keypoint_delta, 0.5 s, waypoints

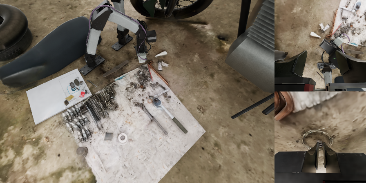R 19 757 710, 2 100 -6, -98 0 -19, 12. L 114 410 704, 48 79 -38, -67 5 -74, 87. Camera 772, 0 89 45, 100 0 0

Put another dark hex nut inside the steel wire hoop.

R499500500511500502486499497 L500500500499500500499500500
